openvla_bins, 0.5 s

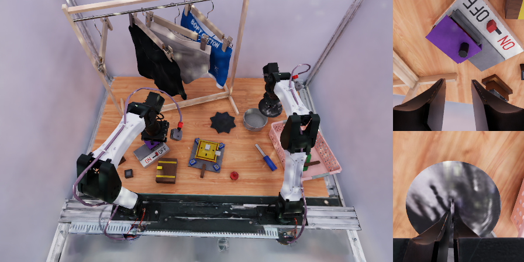R 373 -132 1063, 47 18 86, 40 83 -39, 4. L -194 21 929, 9 34 94, -9 94 -33, 31. Camera 956, -1 -51 -86

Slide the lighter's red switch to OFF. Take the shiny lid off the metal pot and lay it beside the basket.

165 149 150 104 129 129 0 122 126 135 121 127 77 89
